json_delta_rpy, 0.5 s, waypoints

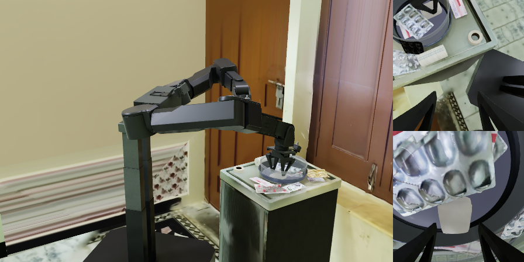R 623 -24 38, -5 -18 -98, 80 -60 7, 56. L 443 169 142, 23 -52 -82, -91 -41 1, 54. Base. Camera 790 -1680 804, -28 90 -34, 96 29 0

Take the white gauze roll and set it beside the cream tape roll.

{"right": {"position": {"x": -0.1, "y": -4.0, "z": -13.9}, "rotation": {"roll": -1.0, "pitch": -0.1, "yaw": 0.3}, "grip": 0.55}, "left": {"position": {"x": 0.2, "y": 0.1, "z": 0.1}, "rotation": {"roll": 0.0, "pitch": 0.0, "yaw": 0.1}, "grip": 0.53}}
